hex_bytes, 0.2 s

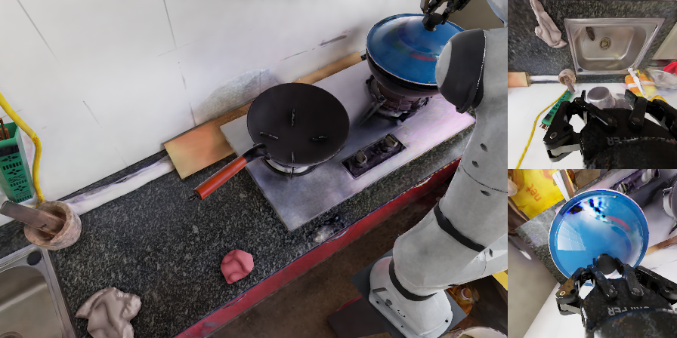R 508 616 830, -1 100 -1, -99 -1 -11, 47. L -611 559 -28, -25 88 41, -85 0 -53, 88. Camera 971, 0 87 49, 100 0 0

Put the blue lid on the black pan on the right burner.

8007FF840800800800ED1800800800800800800000
